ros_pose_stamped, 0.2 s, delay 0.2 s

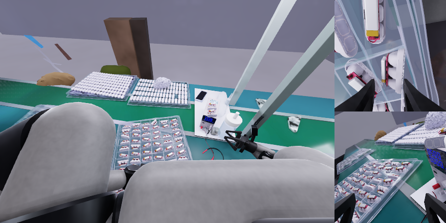R 393 -277 164, 59 81 1, 73 -53 -43, 78. L 205 163 42, 0 -1 -100, -98 17 0, 32. Base. Camera 60 62 704, 69 -1 -72, -2 -100 0
right_pose: {position: {x: 0.3927, y: -0.2768, z: 0.1644}, orientation: {x: -0.684, y: -0.173, z: -0.547, w: 0.451}}
right_gripper: {position: 0.0778}
left_pose: {position: {x: 0.2047, y: 0.1628, z: 0.0422}, orientation: {x: 0.643, y: -0.766, z: 0.004, w: 0.000}}
left_gripper: {position: 0.0320}
base: {forward: 0.0000, left: 0.0000, turn_left: 0.000}

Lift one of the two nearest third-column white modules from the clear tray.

right_pose: {position: {x: 0.3927, y: -0.2768, z: 0.1643}, orientation: {x: -0.684, y: -0.173, z: -0.547, w: 0.451}}
right_gripper: {position: 0.0776}
left_pose: {position: {x: 0.2034, y: 0.1616, z: 0.0240}, orientation: {x: 0.642, y: -0.766, z: 0.004, w: 0.002}}
left_gripper: {position: 0.0311}
base: {forward: -0.0001, left: 0.0000, turn_left: 0.000}
